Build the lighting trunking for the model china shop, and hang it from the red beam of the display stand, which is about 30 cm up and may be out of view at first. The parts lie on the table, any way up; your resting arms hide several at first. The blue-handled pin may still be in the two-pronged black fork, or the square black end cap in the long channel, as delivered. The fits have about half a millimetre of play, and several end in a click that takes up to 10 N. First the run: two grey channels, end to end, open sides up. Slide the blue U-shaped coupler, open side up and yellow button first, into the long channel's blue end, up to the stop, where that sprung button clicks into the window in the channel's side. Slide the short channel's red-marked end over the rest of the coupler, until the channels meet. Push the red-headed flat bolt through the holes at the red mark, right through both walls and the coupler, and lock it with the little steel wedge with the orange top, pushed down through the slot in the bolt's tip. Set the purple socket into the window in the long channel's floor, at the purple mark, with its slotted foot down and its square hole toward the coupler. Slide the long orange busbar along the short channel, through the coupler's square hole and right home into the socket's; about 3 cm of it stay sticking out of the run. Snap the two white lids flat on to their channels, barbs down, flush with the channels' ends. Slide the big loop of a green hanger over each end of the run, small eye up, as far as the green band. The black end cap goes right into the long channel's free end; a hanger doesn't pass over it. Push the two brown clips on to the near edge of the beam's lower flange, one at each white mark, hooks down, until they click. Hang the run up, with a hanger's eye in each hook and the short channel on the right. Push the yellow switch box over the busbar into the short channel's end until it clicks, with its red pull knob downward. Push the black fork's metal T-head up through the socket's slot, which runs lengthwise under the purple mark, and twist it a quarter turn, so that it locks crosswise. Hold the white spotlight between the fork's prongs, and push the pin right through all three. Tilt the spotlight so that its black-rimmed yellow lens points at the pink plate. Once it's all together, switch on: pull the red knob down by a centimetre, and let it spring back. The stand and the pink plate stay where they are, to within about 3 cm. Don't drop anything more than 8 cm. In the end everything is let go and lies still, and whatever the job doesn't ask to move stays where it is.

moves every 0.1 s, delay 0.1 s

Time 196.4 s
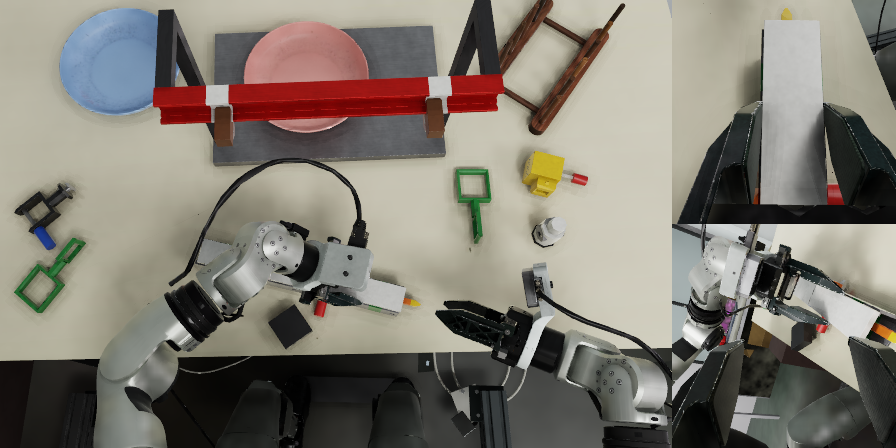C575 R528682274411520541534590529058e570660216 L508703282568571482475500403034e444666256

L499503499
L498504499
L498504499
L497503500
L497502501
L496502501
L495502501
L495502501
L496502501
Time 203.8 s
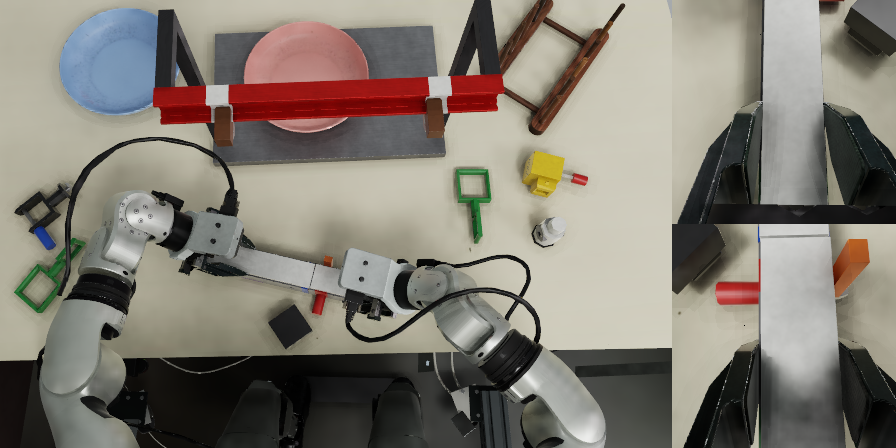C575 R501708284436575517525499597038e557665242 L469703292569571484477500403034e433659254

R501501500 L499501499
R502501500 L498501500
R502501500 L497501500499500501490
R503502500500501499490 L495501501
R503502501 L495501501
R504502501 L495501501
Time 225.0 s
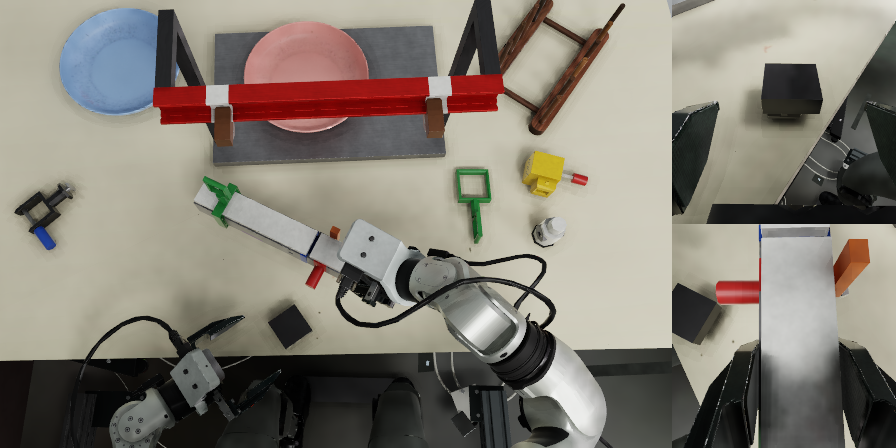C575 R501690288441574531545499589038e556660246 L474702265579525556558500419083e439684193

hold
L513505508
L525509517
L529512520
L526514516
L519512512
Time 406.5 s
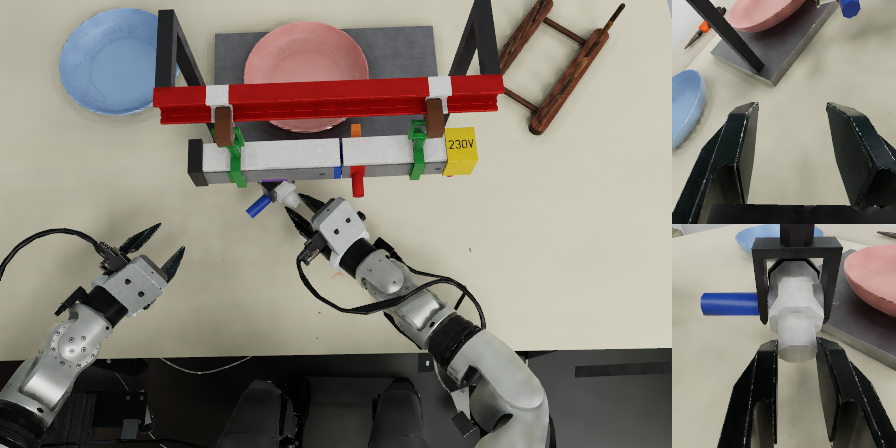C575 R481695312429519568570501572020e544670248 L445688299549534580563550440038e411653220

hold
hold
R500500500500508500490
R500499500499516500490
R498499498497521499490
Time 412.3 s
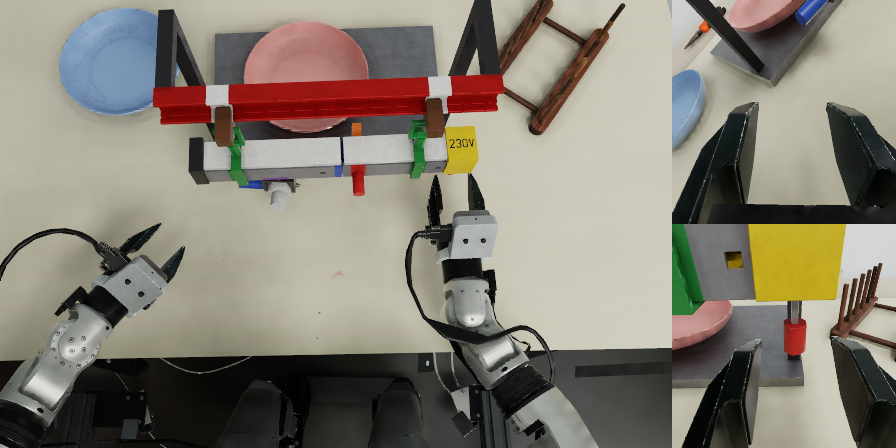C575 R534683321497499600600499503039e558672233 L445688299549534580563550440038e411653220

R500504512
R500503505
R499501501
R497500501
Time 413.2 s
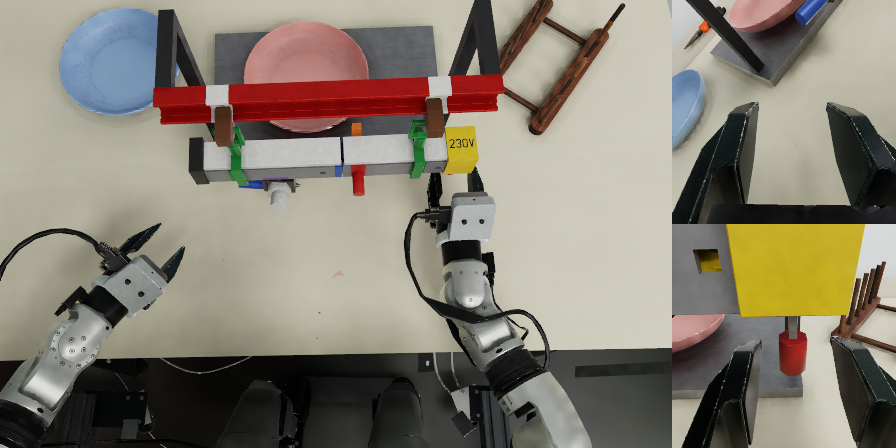C575 R535684324497501600600499503039e556672236 L445688299549534580563550440038e411653220

hold
hold
R499499500501500499461
R500499500501500499461
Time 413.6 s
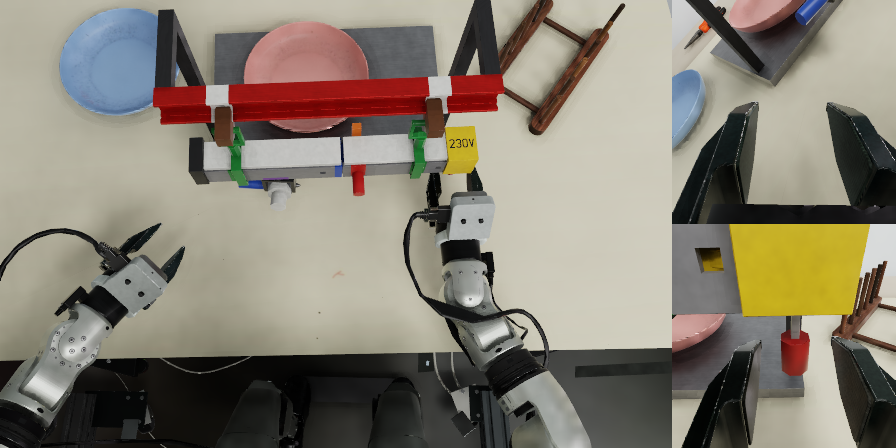C575 R535684324497501600600499503025e556672236 L445688299549534580563550440038e411653220

R500499500500500500475
R500499500500500499487
R500499500500500499487
R500499500500500500487
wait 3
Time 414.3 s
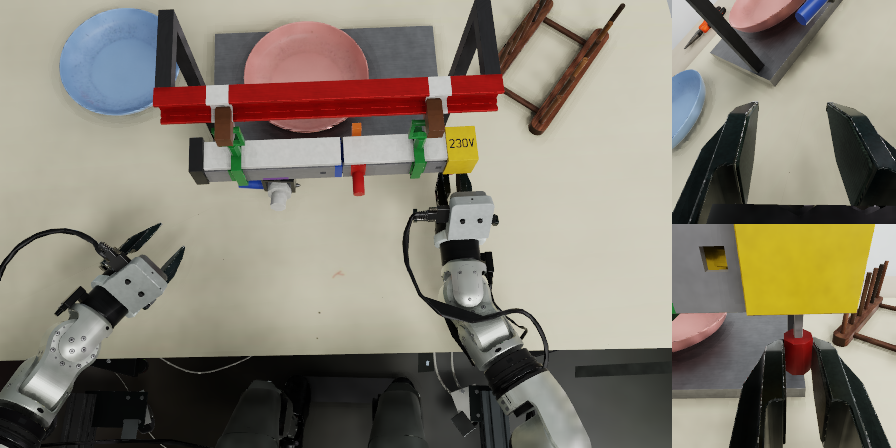C575 R534684324497502600600499503013e556672236 L445688299549534580563550440038e411653220

hold
R501503500
R501505500
R501508500
R500510499
R500512499
R500512498
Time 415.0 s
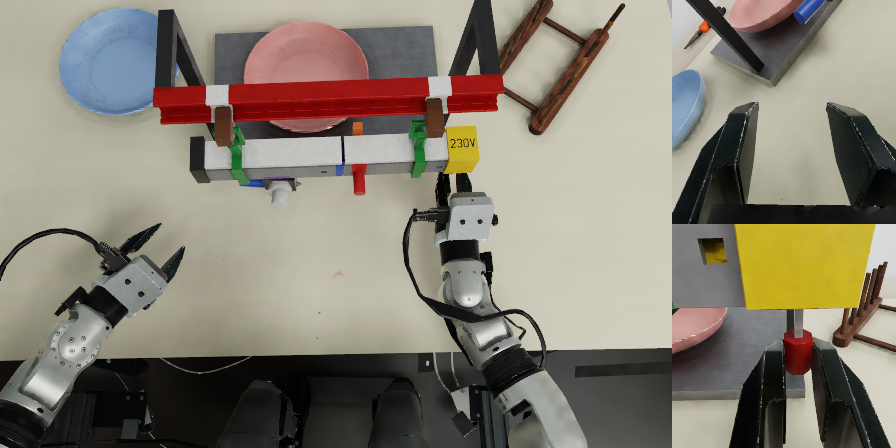C575 R535685324497500600600500503013e555673236 L445688299549534580563550440038e411653220

R500511498
R500509498
R500508498
R500507498
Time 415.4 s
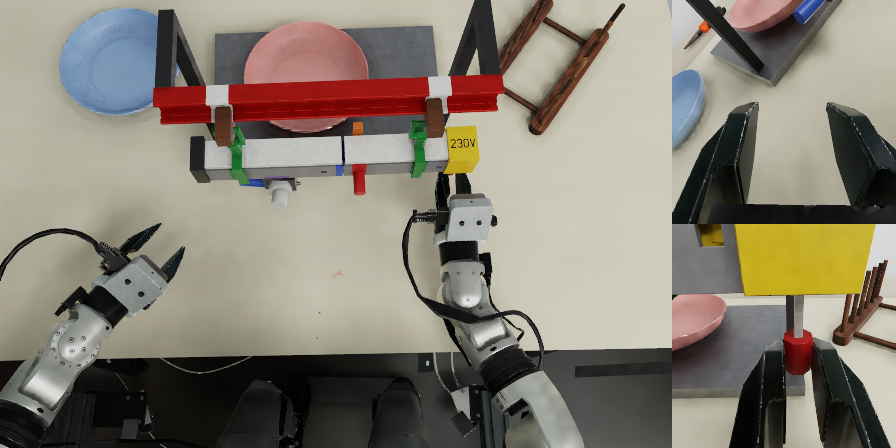C575 R535686324497500600600500503013e555673236 L445688299549534580563550440038e411653220

R500507498
R500506499
R500504499
R500502500
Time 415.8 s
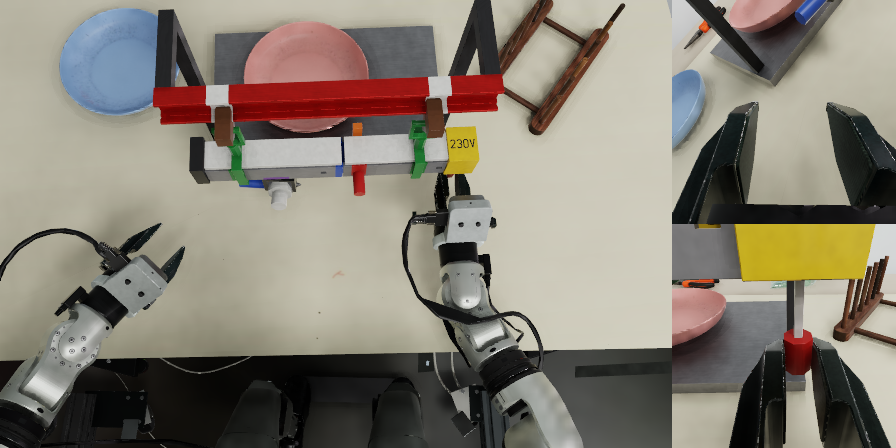C575 R535687324497501600600499503013e555673236 L445688299549534580563550440038e411653220

hold
hold
hold
R500501500500500499527
R500501500500500500527
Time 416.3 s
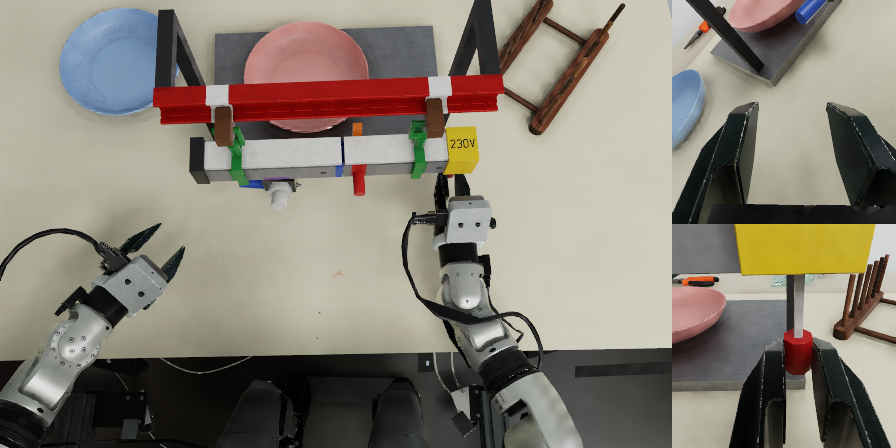C575 R535688324497501600600499503018e554673236 L445688299549534580563550440038e411653220

R500499500501500500521
R499497500
R500497500
R500498500
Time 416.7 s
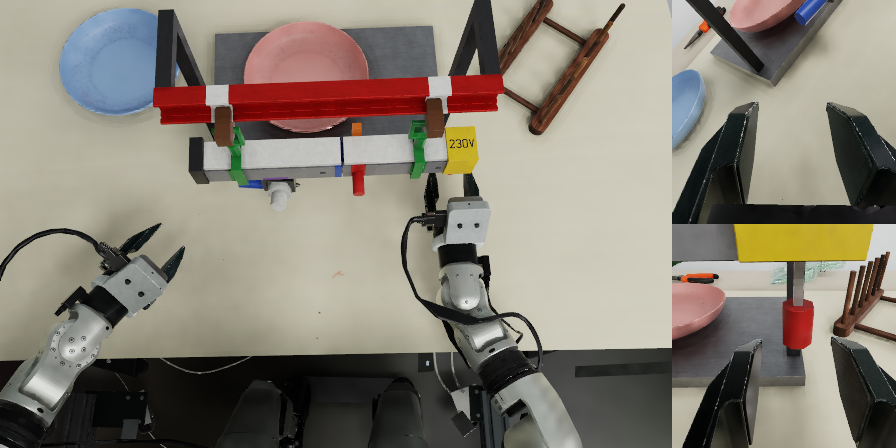C575 R535688324497501600600499503039e554674236 L445688299549534580563550440038e411653220

hold
R501499494
R501499487
R501498483
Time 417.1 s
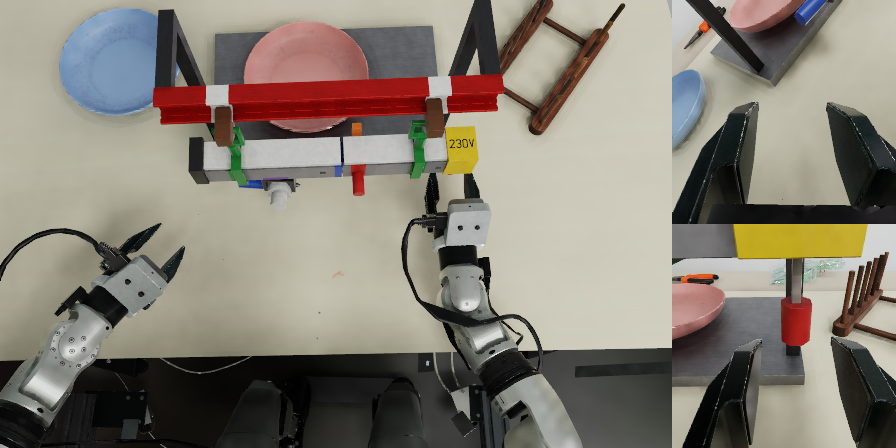C575 R535689322497502600600499503039e555674234 L445688299549534580563550440038e411653220

R501496483
R510499481
R519501480
R536503481
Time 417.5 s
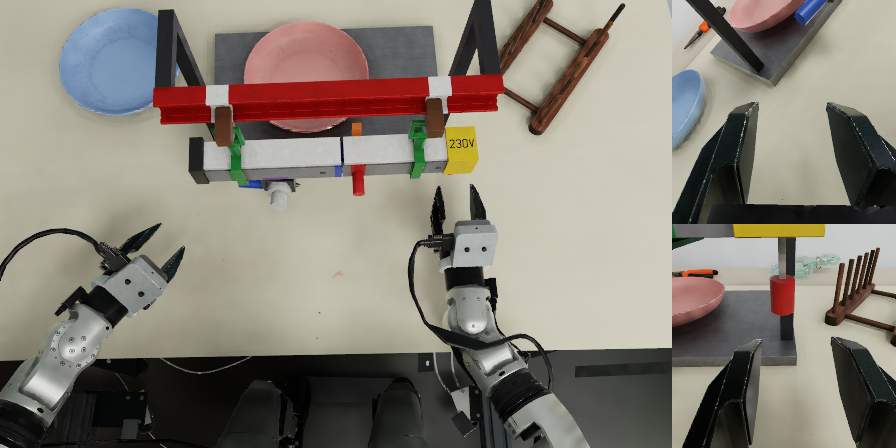C575 R539690315497502600600498503039e559673228 L445688299549534580563550440038e411653220

R550504483
R551506487
R547505491
R529501496
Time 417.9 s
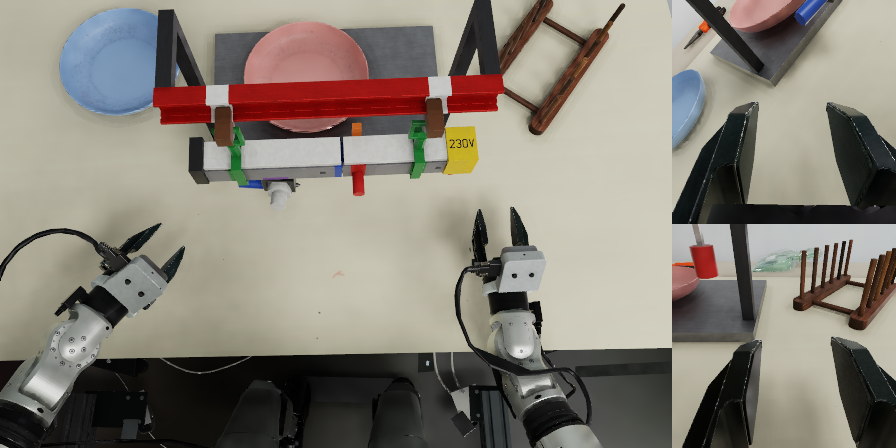C575 R554693309496501600600499504039e563671222 L445688299549534580563550440038e411653220

R517500498
R507499499
R506500499
R505500499
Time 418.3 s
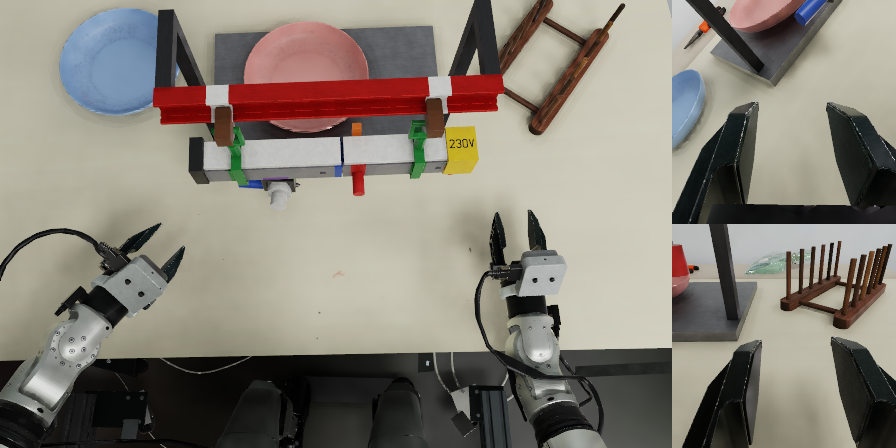C575 R557692309496500600600499504039e564670221 L445688299549534580563550440038e411653220

R505500499
R504500500
R502500500
hold
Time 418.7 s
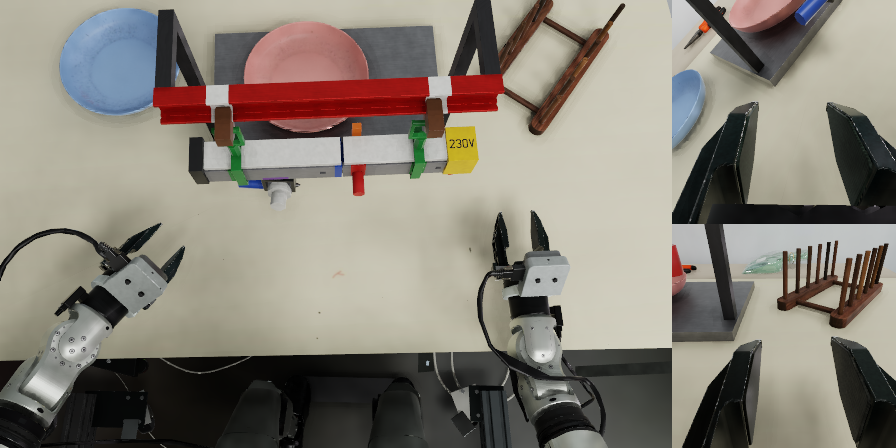C575 R558693309497501600600499503039e564670221 L445688299549534580563550440038e411653220

hold
hold
hold
hold
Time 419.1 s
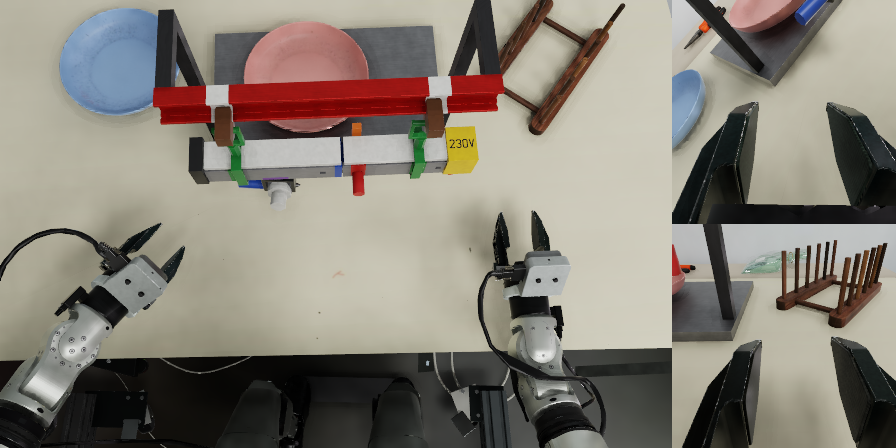C575 R558693309497501600600499503039e564670221 L445688299549534580563550440038e411653220

hold
hold
hold
hold
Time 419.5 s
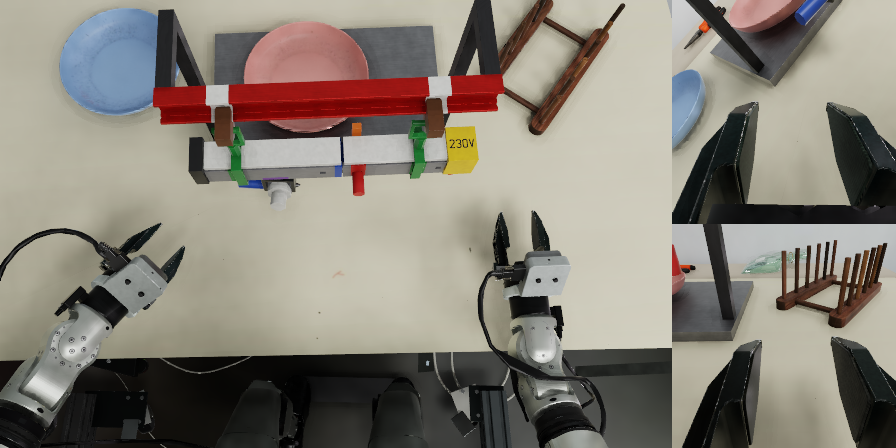C575 R558693309497501600600499503039e564670221 L445688299549534580563550440038e411653220

hold
hold
hold
hold
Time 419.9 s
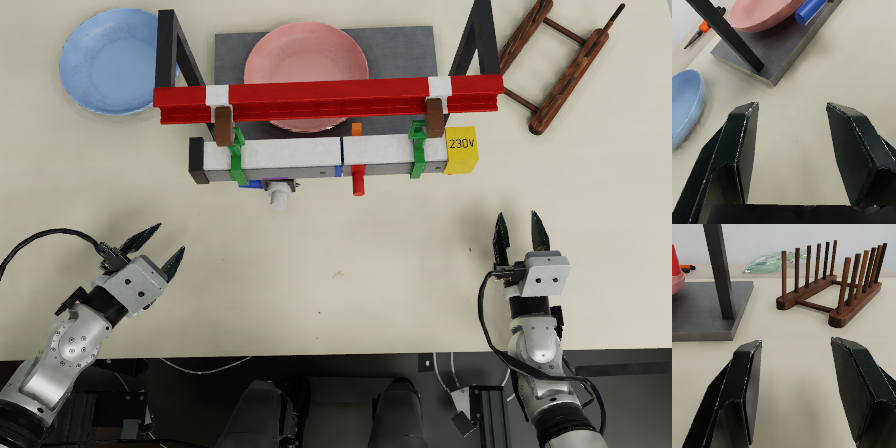C575 R558693309497501600600499503039e564670221 L445688299549534580563550440038e411653220

done
